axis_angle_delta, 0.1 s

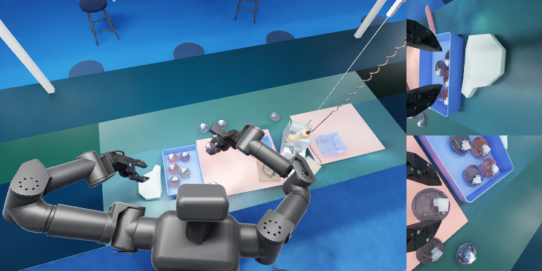R 516 -26 104, 18 53 -83, 95 -32 -1, 63. L 306 286 164, 17 -47 -86, 94 35 0, 61. Camera -90 -11 1272, 50 2 -87, 8 -100 2

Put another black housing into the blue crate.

right position: -3.0 3.4 0.4; rotation: 0.00 -0.04 1.00 11.5; gripper: 5.2
left position: 0.0 0.0 0.0; gripper: 6.0
